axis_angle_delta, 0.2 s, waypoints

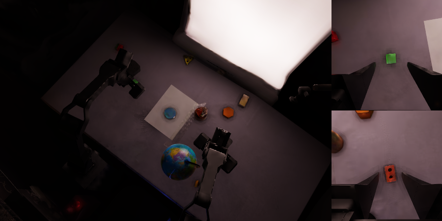R 409 -141 33, 33 -1 -94, -3 -100 1, 52. L 403 338 59, 32 -4 -95, -11 -99 0, 75. Camera 118 -104 1297, 22 18 -96, 65 -76 0

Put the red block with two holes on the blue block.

right position: 0.0 0.0 -0.6; rotation: 0.33 0.44 -0.84 0.2; gripper: 5.2
left position: 0.0 0.0 0.0; gripper: 7.5
